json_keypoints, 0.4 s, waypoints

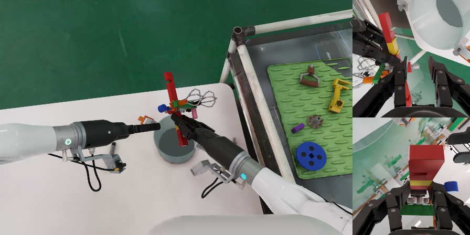R 577 -7 244, 67 67 -32, -33 66 68, 26. L 547 71 243, 35 -70 -62, 18 70 -69, 32. Camera 235 -3 1037, 40 1 -92, 2 -100 0
{"right": {"points": [497.1, -87.1, 282.6, 585.1, -21.7, 228.7, 569.9, 8.4, 259.8]}, "left": {"points": [504.6, 155.7, 317.1, 551.7, 89.7, 224.8, 542.2, 53.2, 260.8]}}

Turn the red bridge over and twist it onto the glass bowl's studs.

{"right": {"points": [497.1, -81.6, 281.8, 582.3, -6.3, 242.1, 576.2, 5.7, 256.9]}, "left": {"points": [508.2, 155.3, 322.0, 552.0, 86.7, 229.9, 556.9, 54.4, 271.5]}}
